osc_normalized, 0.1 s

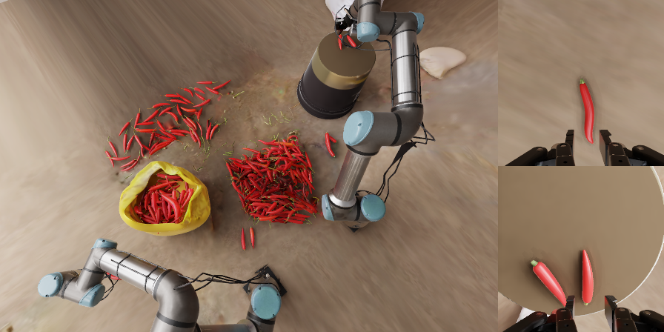R 684 -707 401, 25 -24 -94, 69 72 0, 37. L 514 833 90, 0 0 -100, -45 89 0, 32. Camera 200 232 1328, 24 -19 -95, -61 -79 0

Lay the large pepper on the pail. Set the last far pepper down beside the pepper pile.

[0.000, 0.000, 0.000, 0.000, 0.000, 0.000, 0.15, -0.003, -0.004, 0.003, 0.000, 0.000, 0.000, 0.28]
